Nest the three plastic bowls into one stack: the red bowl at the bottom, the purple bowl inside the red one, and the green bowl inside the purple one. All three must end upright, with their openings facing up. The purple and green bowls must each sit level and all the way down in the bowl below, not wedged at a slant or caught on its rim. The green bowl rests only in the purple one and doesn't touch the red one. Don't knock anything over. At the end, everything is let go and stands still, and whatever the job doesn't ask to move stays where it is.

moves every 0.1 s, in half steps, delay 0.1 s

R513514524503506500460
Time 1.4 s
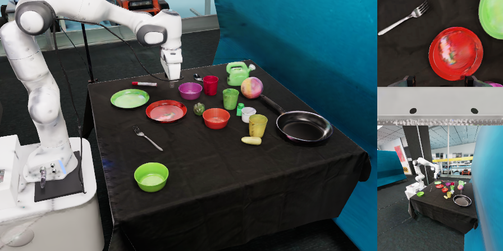C534 R478662573495600500526501403080e371580538

R524526549506512500460
R532534565507516499470
R542540580510522499490
R547542586513524499500
R547538580514524500500
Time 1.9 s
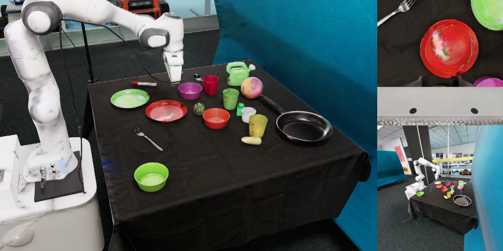C534 R481667580496600503519503402037e376581540

R547540580516526498500
R549540582516530498500
R544536578516528498500
R544540580516528498500
R544542580516528498500
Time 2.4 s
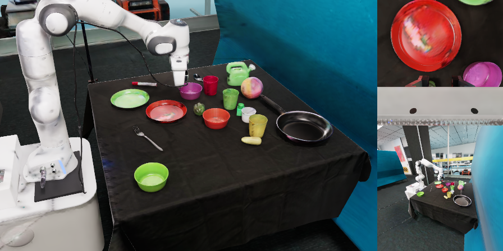C534 R489677595499599512503512401037e386584545

R543542576516528498500
R539542569513526499500
R536540561511522500500
R530534552510518499500
R527526546510516499500
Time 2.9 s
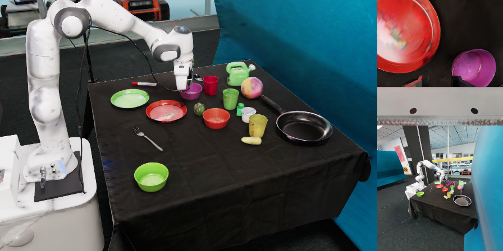C534 R494686605502598518489518402037e394588549

R523520539508514500500
R519510530508510500500
R516508524506508500500
R513508521506508500500
R511510520506508500500
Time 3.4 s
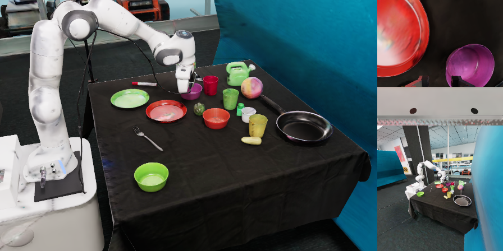C534 R496689609503598520485520403037e398590552

R510512521506508500500
R511514523507508499500
R510512521506506500500
R510506518504506499500
R507500516504504499500
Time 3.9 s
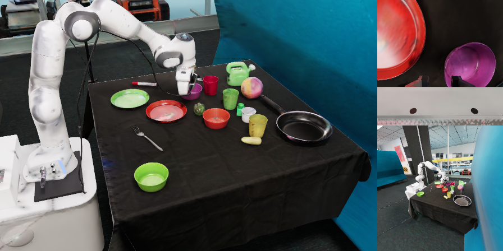C534 R497693610503598521483521404037e399591552

R509496514504504499500
R507494513
R507494513
R506496511
R503498508
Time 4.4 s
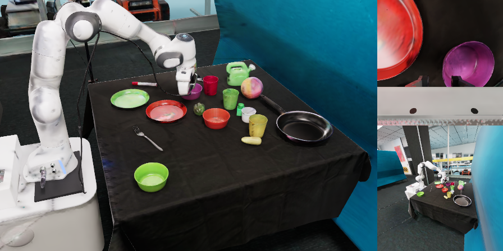C534 R498692611504597522482522404037e400592553

R501502504
hold
hold
hold
hold
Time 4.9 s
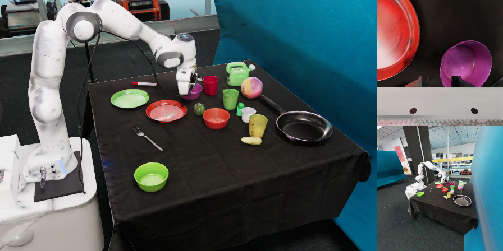C534 R498692612504597523481523405037e400592553

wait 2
R500512503
R500524506
R500532508
R499528507
R499526507
R499520507
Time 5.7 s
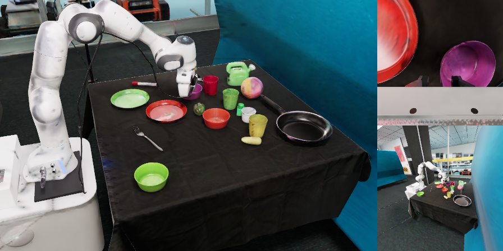C534 R498697613504597522481523405037e402593554

R499518507
R499518507
R500518506
R500518506
R500514506500500500494
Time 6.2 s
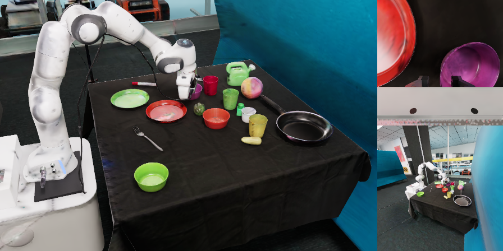C534 R498699614504597522481523405037e403594555

R501508504500500500494
R500504503500500500488
R500500503500500500488
R500500503500500500488
R499500501500500500488
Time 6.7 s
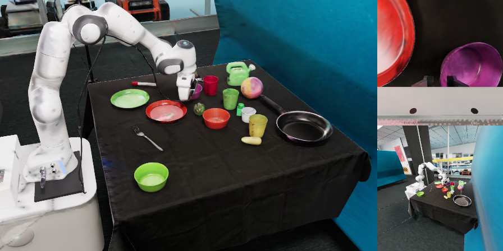C534 R498701614504597522481523405018e404595555

R499500501500500500490
R499500501500500500492
R500500500500500500495
hold
hold
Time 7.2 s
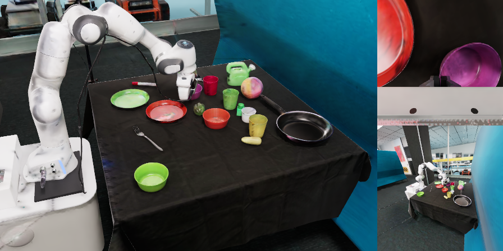C534 R498701614504597523481523405002e404595555

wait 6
R493462487500504500500
R487422476500508500500
R490394451500520500500
R490376425499530501500
R485404432499524501500
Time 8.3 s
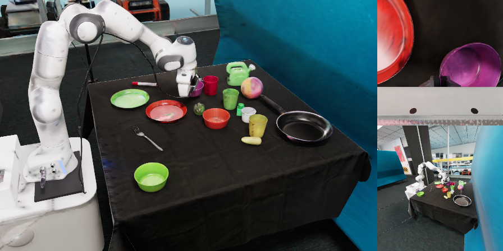C534 R500693612507597523475524406002e401593554

R478440448497514503500
R473476468497506503500
R476498482
R479502485
R482498487
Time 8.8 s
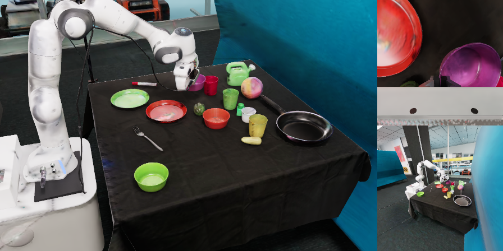C534 R499684606508597523467524409002e395589550

R486494489
R490490490
R491490492
R494492494
R499498496
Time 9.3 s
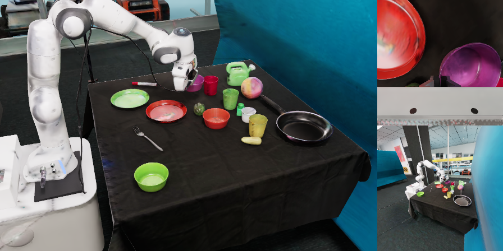C534 R497684605508597523466524409002e394588550

hold
R501504501
R503504503
R503504503
R504502501
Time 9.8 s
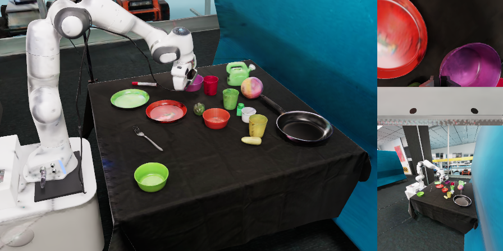C534 R497683604508597522467523409002e393587549

R504502501
R504502501
R504502501
R504502501
R511490486
R517476469
R528468443500508500500
R535460425500518500500
R532460419499522499500
R531462415500530500500
R529464416500536500500
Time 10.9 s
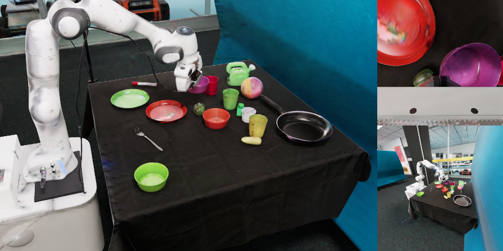C534 R503679592510597520457523413002e393587546

R521472433500530500500
R522476432500534500500
R524478428500536500500
R519482443500530500500
R524486433501532499500
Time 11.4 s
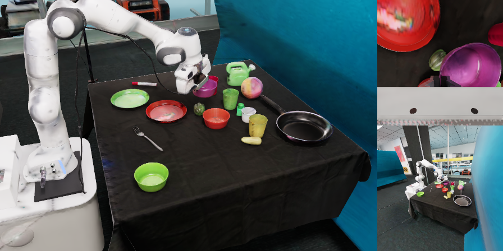C534 R508676578514598517438522425002e393586544

R528488429501536499500
R524490442501530499500
R526496439500530497500
R528504443500528497500
R528508446500528497500
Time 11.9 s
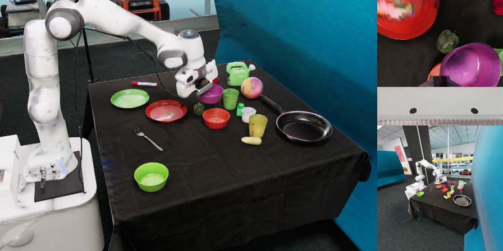C534 R512676567516598515425522437002e393586542

R528518455500524497500
R527524464499520496500
R524526473499516496500
R520522483499510496500
R515520490499508496500
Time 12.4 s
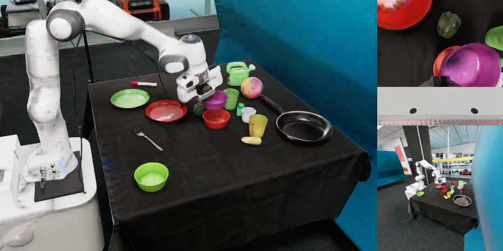C534 R515679559518598512417521449002e395587541

R514518491499506496500
R513518493500506497500
R511520491500506497500
R511522491500508497500
R510518493500506494500
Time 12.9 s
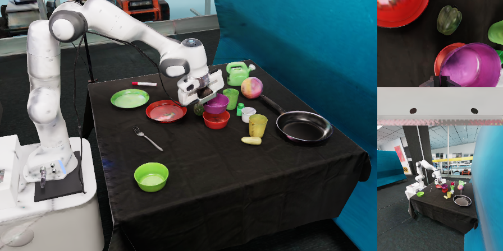C534 R515682558518598511415521452002e397588542

R508514494500504494500
R507508496
R506504497
R506502497
R504502499
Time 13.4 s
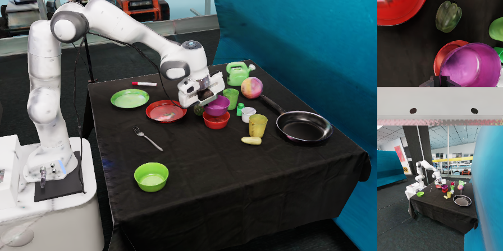C534 R516683557519598511415522453002e398588542

hold
R500502503
R500502506
R499500504
hold
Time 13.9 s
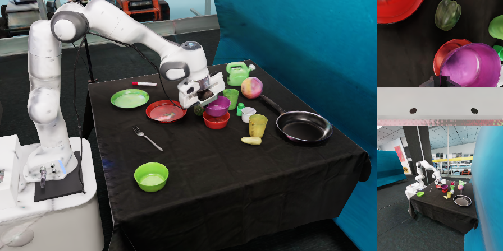C534 R517684557520597510415523453002e398588542

hold
hold
hold
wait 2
R501518501
R501536501
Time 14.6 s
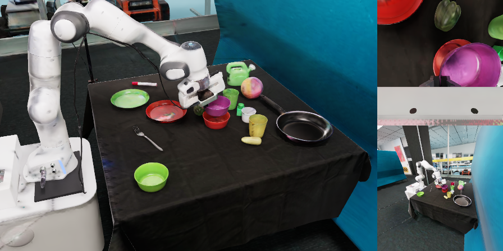C534 R517684557520597511415523453002e398589542

R501534501
R503542503
R504540501
R504536501
R503526503
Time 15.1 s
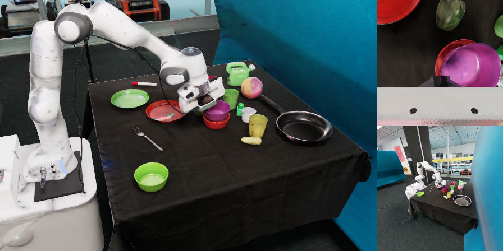C534 R517690557520597511414523455002e400590543

R503522503
R501518504
R501518504
R500520503
R500522503
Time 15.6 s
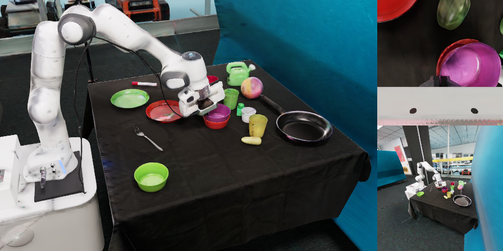C534 R517694557520597510414523455002e403591544

R500522503
R501516504
R501510504
R501504504
hold
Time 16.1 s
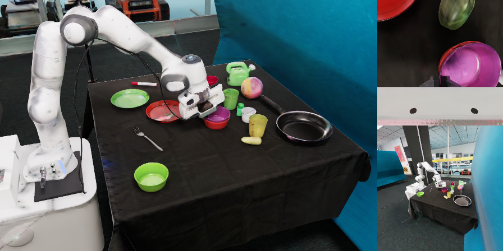C534 R517697557520597510414523455002e404592544

hold
R501500501500496500535
R501500499500498500535
R503500497501500501522
hold
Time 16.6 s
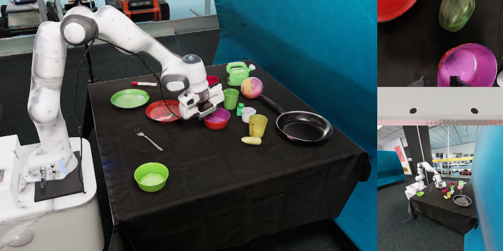C534 R517697558520597511415523453035e404592544

hold
hold
hold
hold
hold
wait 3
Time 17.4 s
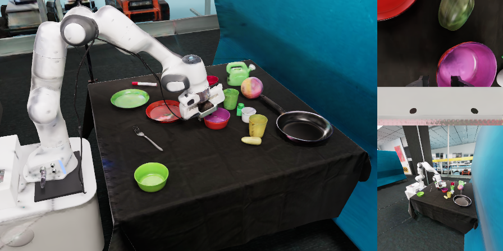C534 R517697557520597511415523454035e404592544

hold
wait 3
R494484492
R489470486
R474456463
R457446444
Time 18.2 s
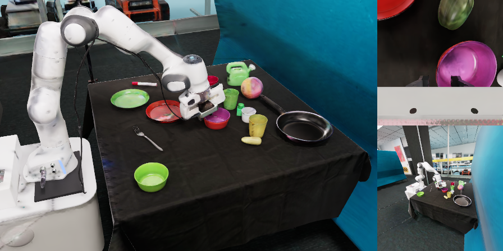C534 R517696557520597511414523454035e404592543

R452448444
R436454434
R426462430
R420468424
R416472420
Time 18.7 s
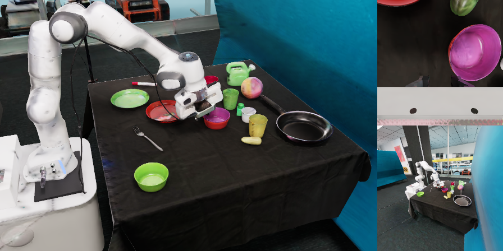C534 R513689546520597511414523454035e397588539

R415474419
R415476421
R416480423
R416482423
R417484424
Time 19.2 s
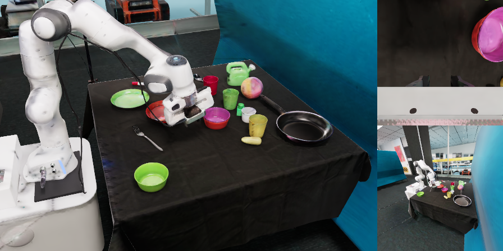C534 R502687530519598511414522454035e388584535

R417484424
R416486426
R418486427
R418488427
R419490428
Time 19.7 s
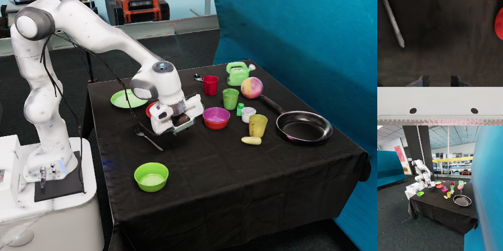C534 R490685512519598511414522454035e380581531

R419492428
R419494428
R420494430
R420494430
R422496431
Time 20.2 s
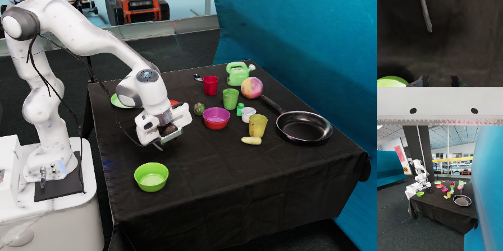C534 R481685498519597511414522455035e374580528

R422498431
R422500431
R422502431
R423504433
R425504434
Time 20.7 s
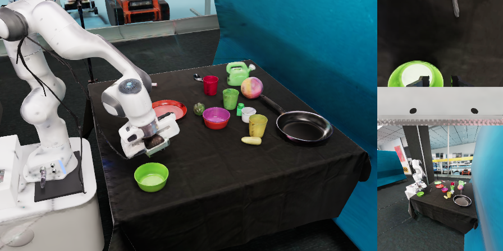C534 R470686482520597511414523455035e369580525

R429506438
R436508445
R443510455
R452510466
R459510476
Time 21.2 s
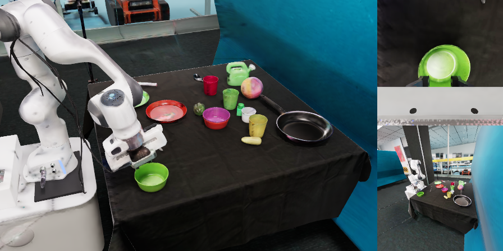C534 R460688469520597511414523455035e368580524

R469508489
R476512493
R479514496
R479516496
R480520494
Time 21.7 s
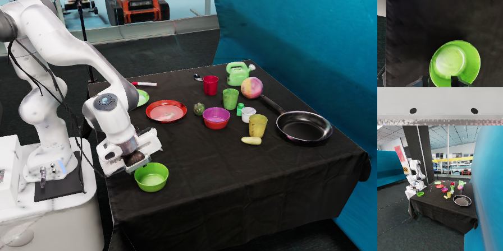C534 R457689465520597511414523454035e367580523

R480522492
R482522490
R484520493
R487516496
R490514499
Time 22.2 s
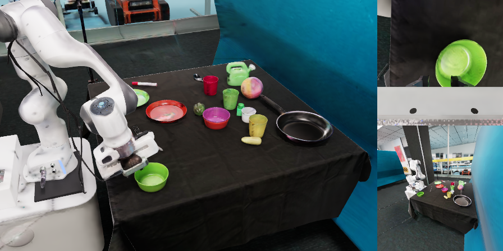C534 R454690463520597512414523454035e368580522

R493510501
R493510501
R493510501
R493510501
R494508500
R496508501
R499504501
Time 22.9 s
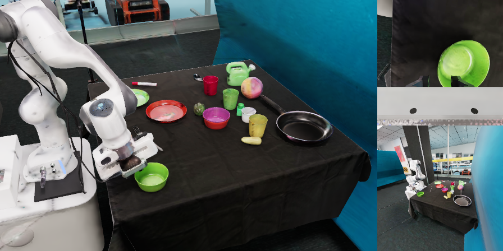C534 R454692463520597512414523454035e368580522

hold
hold
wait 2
R503512503
R506524503
R507532504
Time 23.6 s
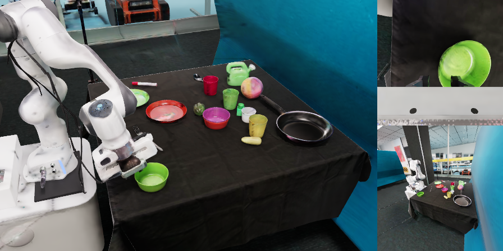C534 R453692463520597511414523454035e369580522

R504528501
R506526500
R506522500
R506520500
R506520500
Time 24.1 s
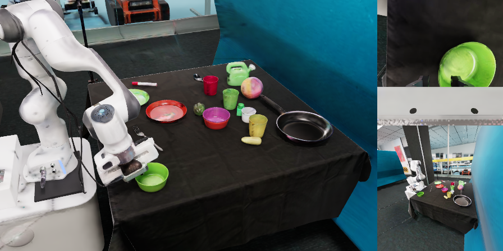C534 R454697464520597511414523454035e373581522

R506522500
R506520500
R504516499499498501494
R504508499499498501494
R504504499500500500488
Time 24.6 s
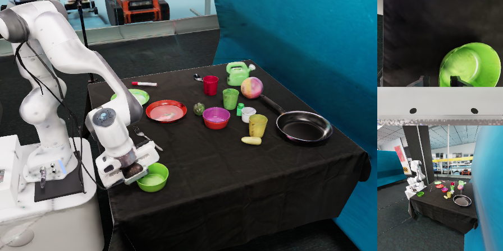C534 R455700464520597511415523453032e376581522

R504500499500500500488
R504500499500500500488
R504500499500500500489
R504500499500500500490
R503500497500500500493
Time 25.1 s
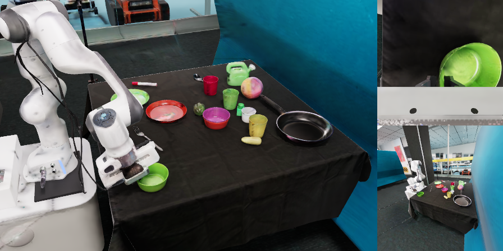C534 R455701464520597511415523453007e376581522

R501500499500500500495
hold
hold
hold
R500500500500500500504
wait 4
R503474506
R507450510
R519424532
R527404555
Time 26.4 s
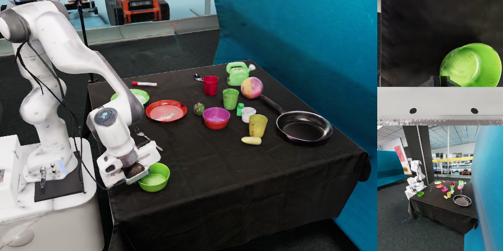C534 R456699463520597510415523453002e376581522

R529408568
R523424568
R513444555
R503462542
R497472534
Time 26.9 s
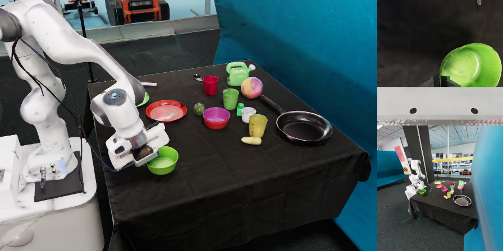C534 R464688472522597511415524453002e368580524

R496474530
R495474528
R496472527
R496472527
R495470525
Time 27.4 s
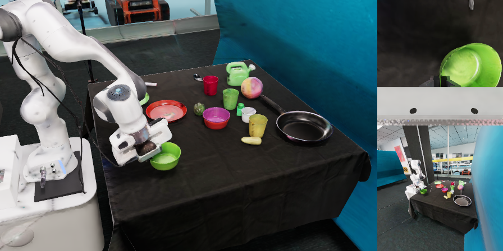C534 R466686476521597512415524453002e367580524

R493474521
R490476516
R489478511
R487480510
R487480510
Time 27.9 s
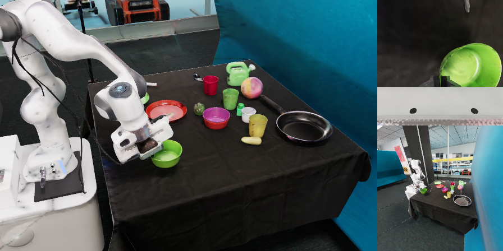C534 R466685478521597512415524453002e366580525

R489480509
R489486506
R490494504
R490502501
R493506499
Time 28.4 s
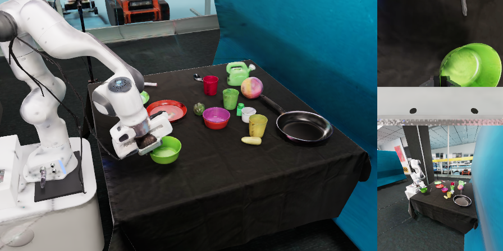C534 R465682479521597512415524453002e363580525

R497506497
R501504499
R503502497
R504502499
R503502497
R503502497
R504502496
R503502497
R504502496
R503502497
R503502497
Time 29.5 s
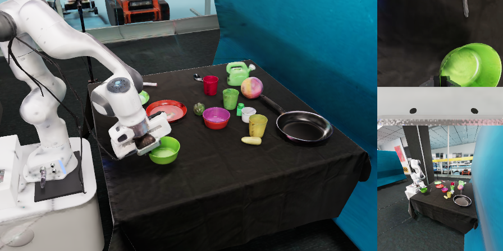C534 R465682479521597511415524454002e363580525

R503502497
R501504499
R519500524
R534498548
R550494572
R559494583
R561494586
R561494583
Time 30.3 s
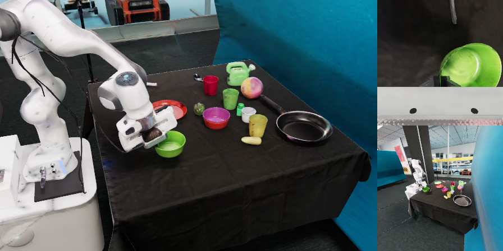C534 R470681489521597511415523453002e364579526

R563492582
R564492580
R564492580
R566494582
R566494582
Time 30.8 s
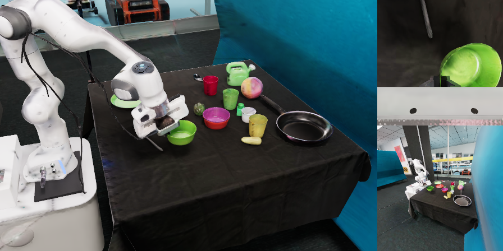C534 R481680506521597510415523452002e368580529

R566496582
R566496582
R567496583
R567496583
R568496584
